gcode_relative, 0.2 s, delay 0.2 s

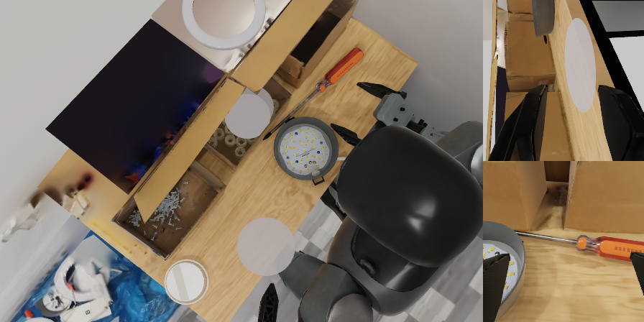R 161 -142 65, 93 16 -34, 16 -99 -2, 82. L 45 185 27, 56 -79 -25, -14 20 -97, 35. Camera 133 164 1010, 11 -11 -99, -73 -69 0

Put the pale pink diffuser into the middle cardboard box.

T2 G91 G1 X0.0 Y0.0 Z-0.6 A0.0 B0.0 C0.1 S35.7
